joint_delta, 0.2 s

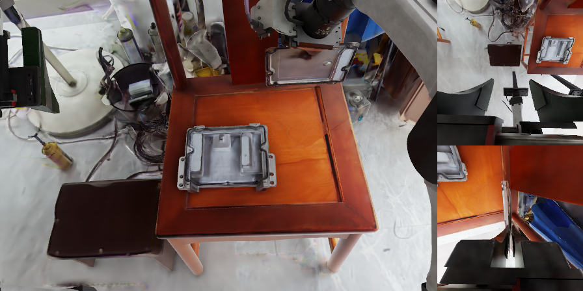R joints 17 125 125 -65 -11 -71, 486 -129 169, 32 30 -90, 94 -3 33, 6. L joints 11 86 110 -86 5 9, 279 324 311, 47 0 -88, 0 -100 0, 87. Camera -21 -5 691, 49 10 -86, 0 -99 -11

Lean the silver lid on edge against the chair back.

R496535494513500502494
